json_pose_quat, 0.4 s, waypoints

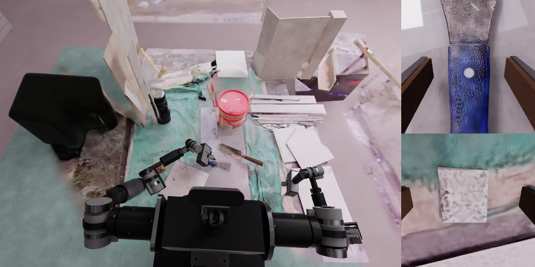R 321 -513 63, 0 0 -100, 98 -20 0, 74. L 506 -22 30, -10 -56 -82, -98 18 0, 50. Camera -108 30 1496, 51 3 -86, 4 -100 -1
{"right": {"position": [0.321, -0.513, 0.063], "rotation": [0.001, -0.775, -0.632, 0.002], "gripper": 0.074}, "left": {"position": [0.506, -0.022, 0.030], "rotation": [0.229, 0.611, -0.733, 0.193], "gripper": 0.050}}

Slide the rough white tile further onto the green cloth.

{"right": {"position": [0.318, -0.514, 0.013], "rotation": [0.000, -0.774, -0.633, 0.002]}, "left": {"rotation": [0.228, 0.611, -0.733, 0.192]}}
